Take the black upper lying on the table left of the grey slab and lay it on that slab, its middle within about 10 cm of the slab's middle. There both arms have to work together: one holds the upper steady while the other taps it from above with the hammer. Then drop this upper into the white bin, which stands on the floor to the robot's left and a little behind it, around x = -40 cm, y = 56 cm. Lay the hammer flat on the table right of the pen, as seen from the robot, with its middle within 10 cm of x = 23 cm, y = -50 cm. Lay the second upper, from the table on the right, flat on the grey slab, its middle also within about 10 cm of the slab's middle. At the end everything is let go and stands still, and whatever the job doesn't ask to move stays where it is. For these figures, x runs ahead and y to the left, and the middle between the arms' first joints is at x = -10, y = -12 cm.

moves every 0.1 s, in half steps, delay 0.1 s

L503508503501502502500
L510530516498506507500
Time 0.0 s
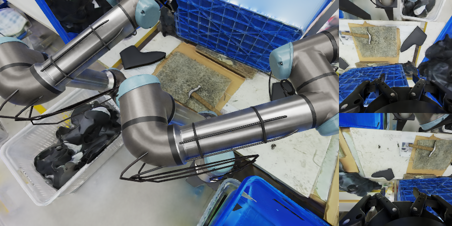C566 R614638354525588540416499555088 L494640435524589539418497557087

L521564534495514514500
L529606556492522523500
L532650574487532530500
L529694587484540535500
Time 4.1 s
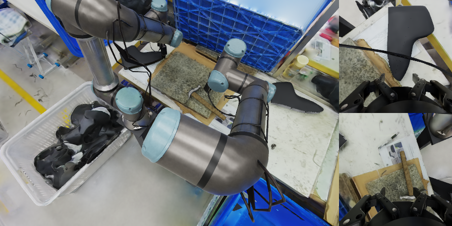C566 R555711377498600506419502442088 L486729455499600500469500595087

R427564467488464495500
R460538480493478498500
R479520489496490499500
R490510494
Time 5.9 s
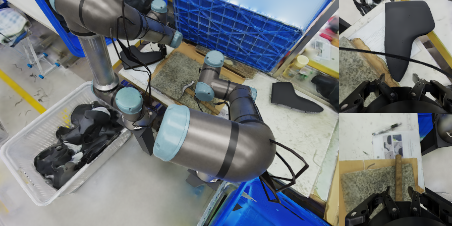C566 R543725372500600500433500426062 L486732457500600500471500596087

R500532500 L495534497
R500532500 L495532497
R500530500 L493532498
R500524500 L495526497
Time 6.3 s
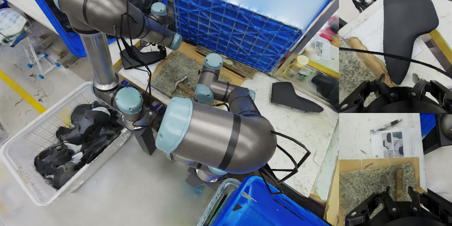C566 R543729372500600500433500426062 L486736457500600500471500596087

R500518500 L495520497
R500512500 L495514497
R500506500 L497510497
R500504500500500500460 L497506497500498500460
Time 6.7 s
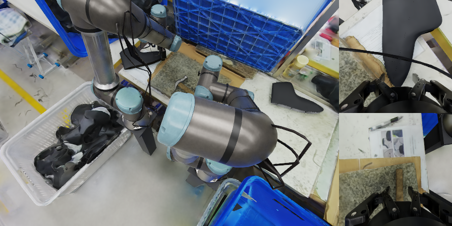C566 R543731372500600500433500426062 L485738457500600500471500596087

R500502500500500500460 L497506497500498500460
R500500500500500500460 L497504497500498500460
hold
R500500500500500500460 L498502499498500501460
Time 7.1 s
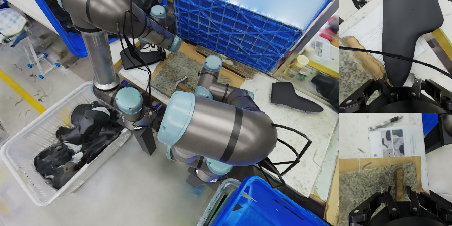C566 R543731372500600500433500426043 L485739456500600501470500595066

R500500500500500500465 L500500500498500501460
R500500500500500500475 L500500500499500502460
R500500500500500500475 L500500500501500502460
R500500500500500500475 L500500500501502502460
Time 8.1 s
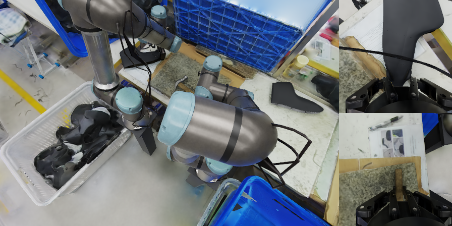C566 R543731372500600500433500426025 L485739456500600500470500595055

R524424490489544513490 L502356493
R536408487484550519490 L506324492
R532424488488540516490 L506358492
R543420483485540522490 L512352482502484499490
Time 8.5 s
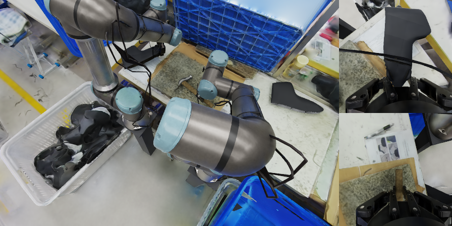C566 R546724371495600496422494437026 L485725455499600500470500596055

R552416478484538527490 L518348475502466499490
R567408472482540534490 L534336462502450499490
R578400467481542538490 L547328451500440500490
R563420473485532531490 L541364458499452498490
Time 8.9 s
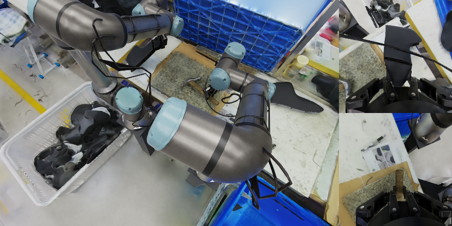C566 R552715368483598491414481452026 L487707453499600500460500591055

R569418472486532535490 L554370447499450498490
R574414468487532537490 L564372438501448498490
R586406465486534543490 L581368423502444499490
R597398460485536547490 L595364411502438499490
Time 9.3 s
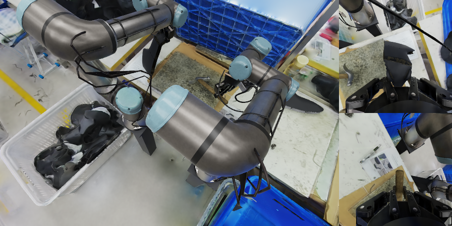C566 R560705364468594487413465466025 L493691446500600500440500580055

R577420470489528538490 L574394429502452499490
R580418467492528539490 L582398425500450500490
R584416466492530541490 L586400420500448500490
R596406463491532546490 L600396410500442500490
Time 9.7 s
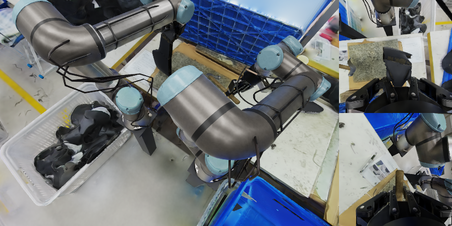C566 R571694360450586488417449480025 L503678437499600500423500564055

R607398458493534551490 L612390400500438500490
R585420468494526541490 L589414421502452499490
R558444477497518528490 L562440445502466499490
R534468487500510516490 L535464468502480499490
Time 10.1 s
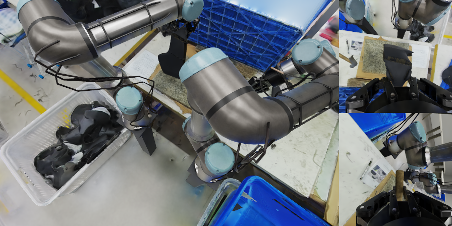C566 R582683356434574492426433492025 L515666427499600499411499545055

R517484494500506508490 L518480483501490498490
R508492498 L508488492
R504496501 L505490497
R502498501 L501492498
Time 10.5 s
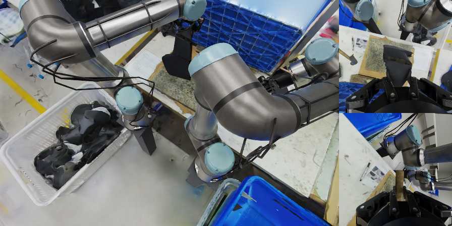C566 R585681354430571494429429494025 L519663424499600500408499539055

L502496499
hold
hold
hold
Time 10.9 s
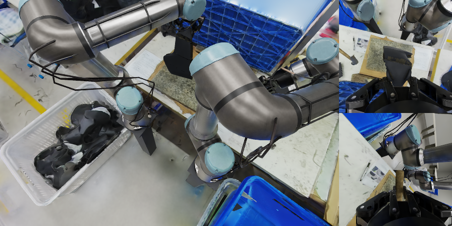C566 R585680354429571495430429495025 L519662423500600500408500538055

L502504499501496502490
L508506498501488502490
L513510495501480502490
L520514491499470502490
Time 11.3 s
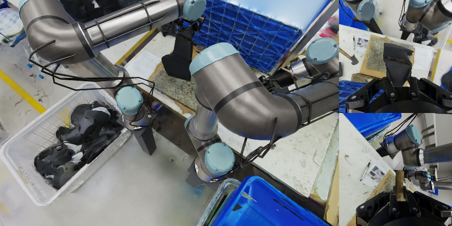C566 R585680355430571495429429495025 L519663423500600500407500537055

L526518487498462501490
L531522484498454501490
L536526480498448501490
L540528477500442500490
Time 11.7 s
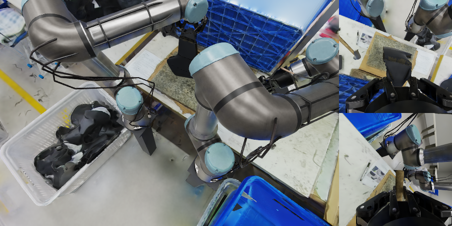C566 R585680355430571495429429495025 L522664422500600500403500523055

L543530474501436502490
L546532471501432502490
L548532469501428502490
L548534469501426502490
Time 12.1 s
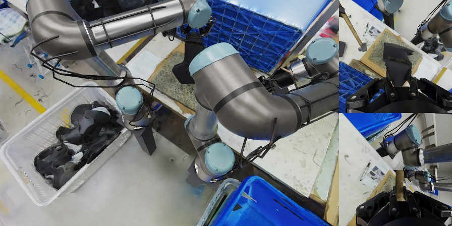C566 R585680354430571495429429495025 L527667419500600500400500498055

L547534467501424502490
L547534465500424500490
L547534465498426501490
L544534464498426501490
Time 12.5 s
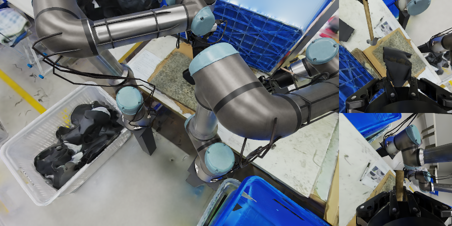C566 R585680354430571495429429495025 L533671415500600500406500467055

L542534464498430501490
L538532465501432502490
L535530466501438502490
L531528469501444502490
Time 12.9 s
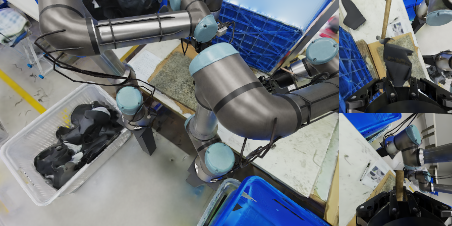C566 R585680354430571495429429495025 L538674411500600500420500441055

L528524472501450502490
L523522477500458500490
L518518481500466500490
L513514486500474500490
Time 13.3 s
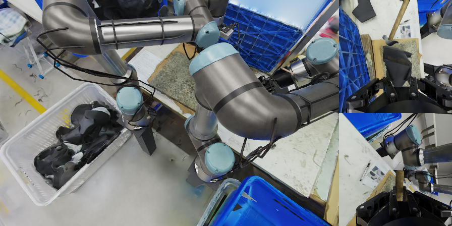C566 R585680354430571495429429495025 L542677407500600500434500425055

L508510492501484502490
L503508495501490502490
L501506498
L500506500
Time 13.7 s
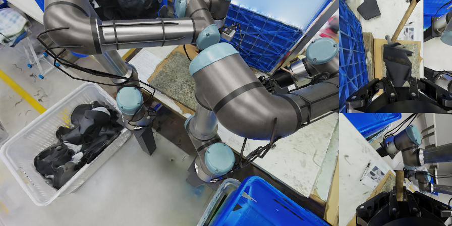C566 R585680354430571495429429495025 L543678406500600500440500420055

L500504500
L498504501
hold
L493516512
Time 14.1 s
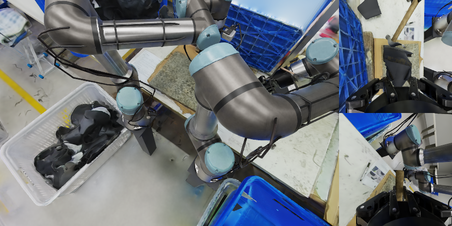C566 R585680354430571495429429495025 L543678406500600500441500419055

L478554541
L449606582
L410660621
L364704643
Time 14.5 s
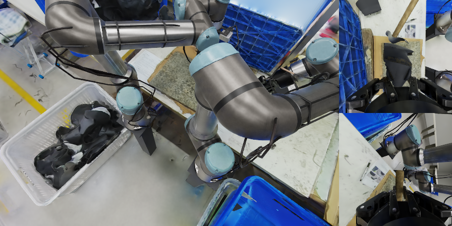C566 R585680354430571495429429495025 L541684410499600500441499419055

L379668616
L349680610
L332674593
L363634569
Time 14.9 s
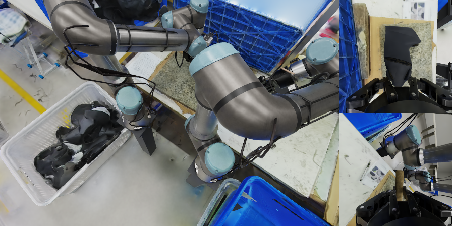C566 R585680354430571495429429495025 L526706426499600500441499419055

L361624553
L387594536
L419566523
L450540513
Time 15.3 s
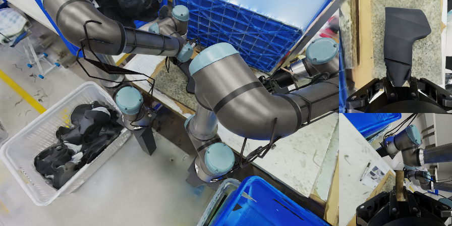C566 R585680354430571495429429495025 L509722433499600500441499419055

L473522507
L486510504
L494504502
hold
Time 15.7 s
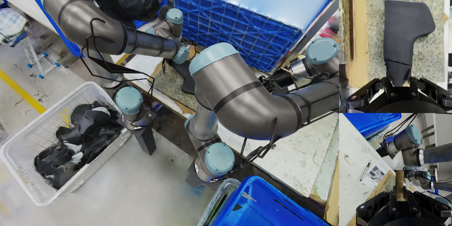C566 R585680354430571495429429495025 L504726434499600500441499419055

hold
hold
L501504502
L501510502
L499514502
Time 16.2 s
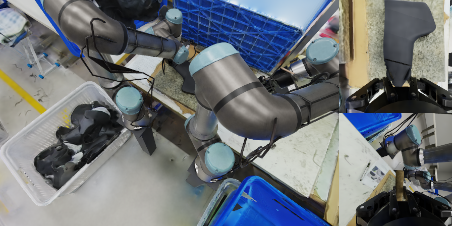C566 R585680354430571495429429495025 L504726434499600500441500419055

L499516502
L498514501
L498514501
L498514501
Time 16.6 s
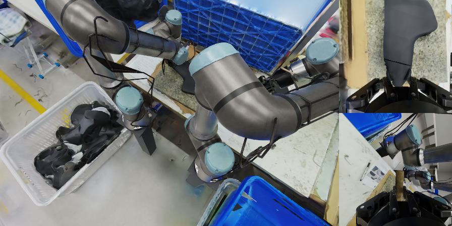C566 R585680354430571495429429495025 L504728434500600500441500419055

L498514501
L498512501
L499512502
L499510502
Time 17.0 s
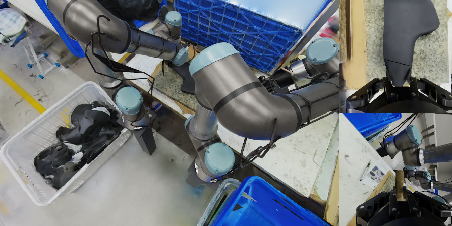C566 R585680354430571495429429495025 L503730435500600500441500419054

L499510502
L498510501
L498508501
L498508501
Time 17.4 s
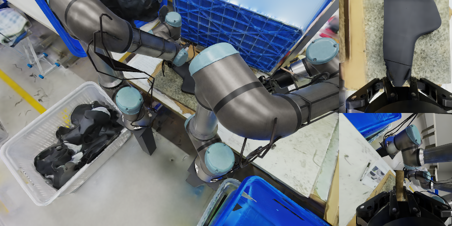C566 R585680354430571495429429495025 L503731435500600500441500419054

L498508501498500499490
L498508501
L498508501
L498508501
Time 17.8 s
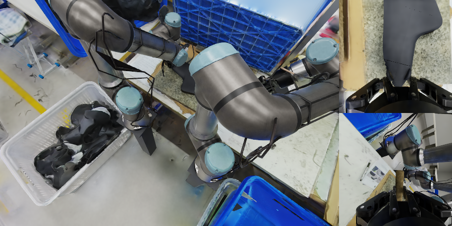C566 R585680354430571495429429495025 L503732435500600499441499419054

L498508501
L498508501
L498508501
L498506501501500502533
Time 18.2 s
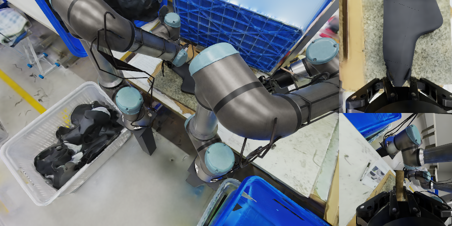C566 R585680354430571495429429495025 L503733435501600499441499419054

L498504501501500502533
L498504501501500502533
L500504500501500502533
L502502499500500500528
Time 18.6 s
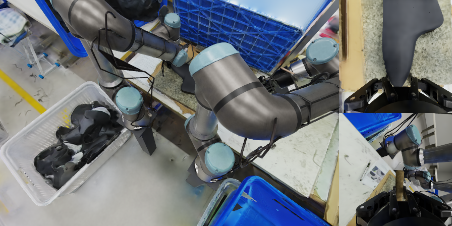C566 R585680354430571495429429495025 L502733435500600499441499419068

L502500499500500500511
hold
hold
hold
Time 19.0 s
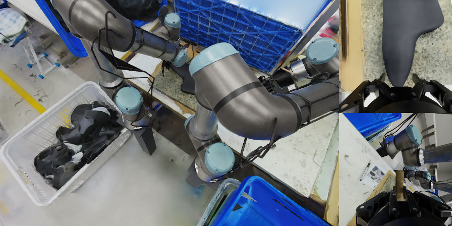C566 R585680354430571495429429495025 L503733435500600499441499419087

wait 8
R491504506501500502490
R468518529505502511490
R433536559509506525490
R390556593512512538490
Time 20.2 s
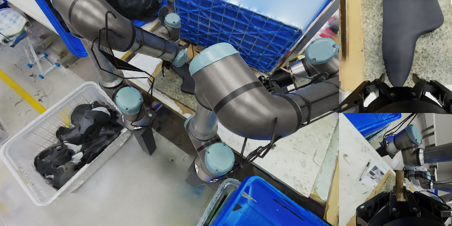C566 R584681356429570495430428494025 L503733435500600499441499419087

R349572620514518552490
R317580637512526563490
R297580642509530568490
R338560608506526554490
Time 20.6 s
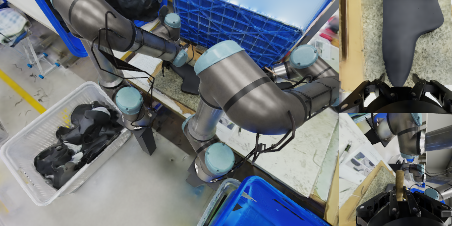C566 R568689369416554504445416494025 L503733435500600499441499419087

R338556598502528553490
R343552587497528550490
R345550580494530549490
R359546568491528544490
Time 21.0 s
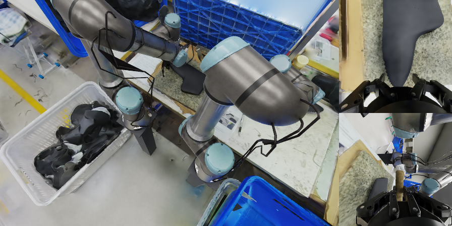C566 R547696382407533515466406498025 L503733435500600499441499419087

R391536549493522535490
R428524531493514522490
R457514517495508514490
R478508510498504507490
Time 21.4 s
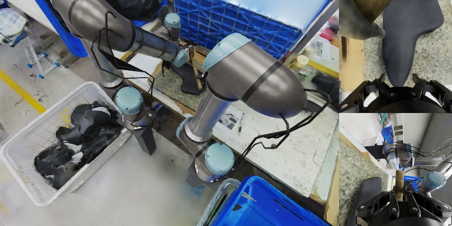C566 R533701388405519523481402504025 L503733435500600499441499419087

R489504505
R495502503
hold
hold
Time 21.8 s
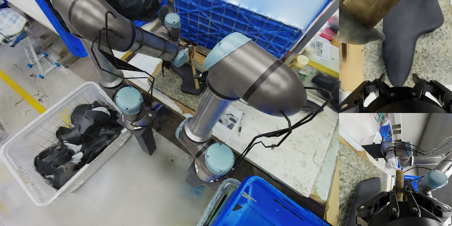C566 R531702389405517524483402505025 L503733435500600499441499419087

hold
hold
hold
L500500500500500500460
L500500500500500500460
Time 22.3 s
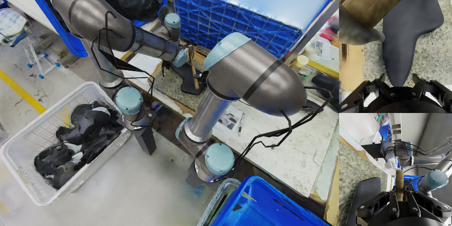C566 R531702389405517525483401505025 L503733435500600499441499419087

L500500500500500500460
hold
L500500500500500500460
L500500500500500500460
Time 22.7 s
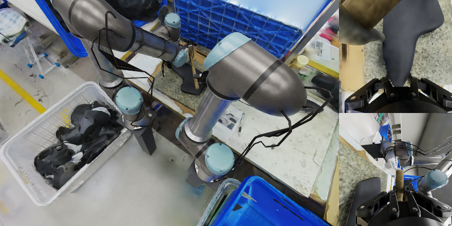C566 R531702389405517525483401505025 L503733435500600499441499419056

L500500500500500500460
L500500500500500500460
L500500500500500500460
hold
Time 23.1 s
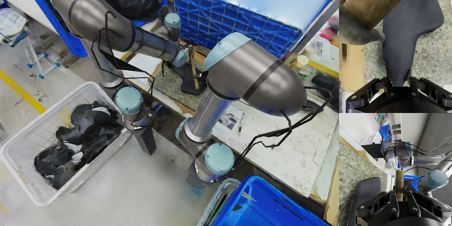C566 R531702389405517524483402505025 L503733435500600499441499419054

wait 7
R500512500
R500524500
R500534500
R499544498
R499546498
R499548498
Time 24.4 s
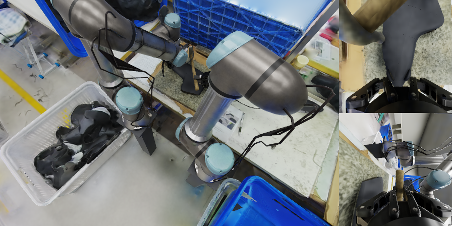C566 R531705390405517525483402504025 L503733435500600499441499419054

R498538499
R498526499
R498482499
R498440499
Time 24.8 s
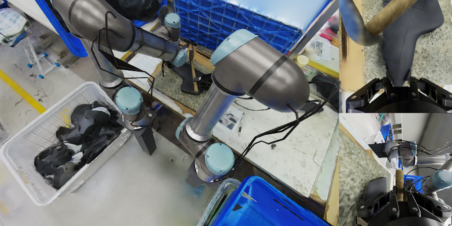C566 R531709390405517525483402504025 L503733435500600499441499419054

R498450499
R499472498
R499502498
R499526498
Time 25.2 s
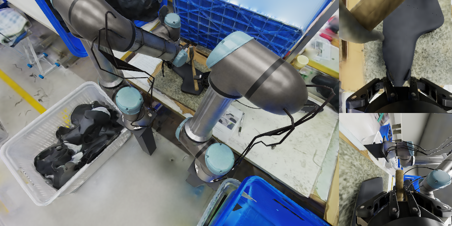C566 R531704389405517525483402505025 L503733435500600499441499419054

R499538498
R499546498
R499538498
R498526499
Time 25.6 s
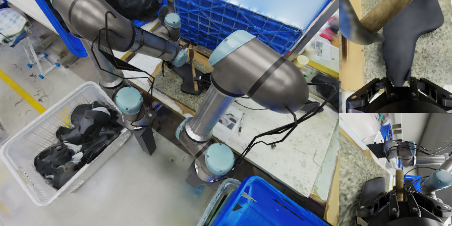C566 R531708390405517525483402504025 L503733435500600499441499419054

R498482499
R498440499
R498444499
R499460498
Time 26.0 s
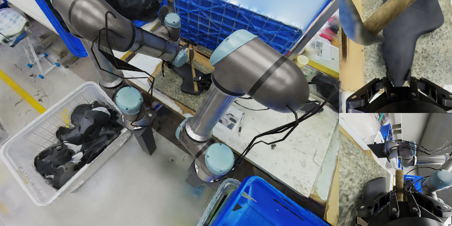C566 R531707389405517525483402505025 L503733435500600499441499419054

R499486498
R499504498
R499514498
R500518500
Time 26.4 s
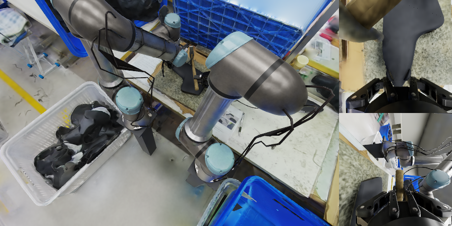C566 R531704389405517525483402504025 L503733435500600499441499419054

R498520499
R498520499
R498518499
R498516499
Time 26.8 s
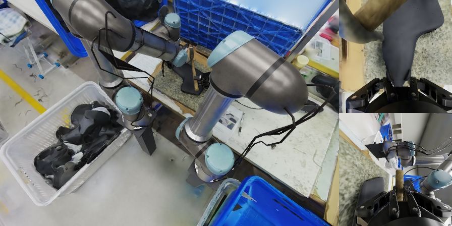C566 R531706390405517525483402504025 L503733435500600499441499419054

R498514499
R498512499
R498512499
R498512499
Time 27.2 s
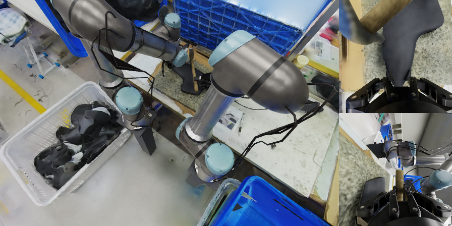C566 R531707389405517525483402504025 L503733435500600499441499419054

R498510499
R498510499
R498510499
R498510499
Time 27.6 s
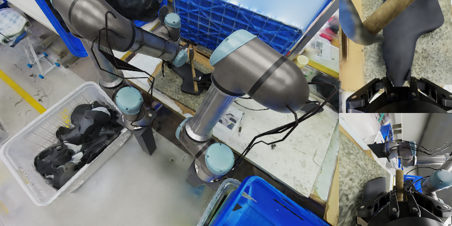C566 R531708390405517525483402504025 L503733435500600499441499419054

R498510499
R498510499
R498512499
R498512499
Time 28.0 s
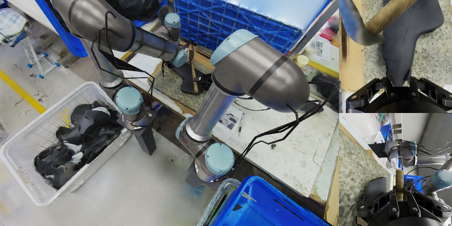C566 R531709390405517525483402504025 L503733435500600499441499419054

R498510499
R498508499
R498506499
R497504497
